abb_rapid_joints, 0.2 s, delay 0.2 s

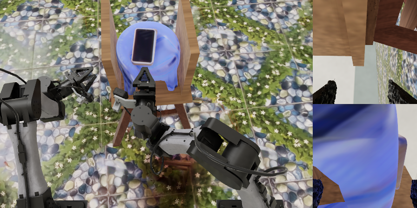R joints 55 124 61 60 55 -88, 403 22 578, 100 0 -2, 2 0 100, 93. L joints 9 154 70 81 62 92, 513 241 424, 60 -80 -1, -2 0 -100, 57. Camera -4 -7 1288, 41 -1 -91, 0 -100 1
T_ROB_R: MoveAbsJ [55.1,123.7,61.5,60.0,54.7,-87.7], vmax, fine, tool0;
T_ROB_R: g_MoveTo 93.3;
T_ROB_L: MoveAbsJ [9.4,154.5,70.4,81.5,62.2,91.6], vmax, fine, tool0;
T_ROB_L: g_MoveTo 57.0;

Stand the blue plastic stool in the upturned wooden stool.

T_ROB_R: MoveAbsJ [60.7,120.1,55.3,61.8,60.1,-87.0], vmax, fine, tool0;
T_ROB_R: g_MoveTo 93.8;
T_ROB_L: g_MoveTo 56.5;
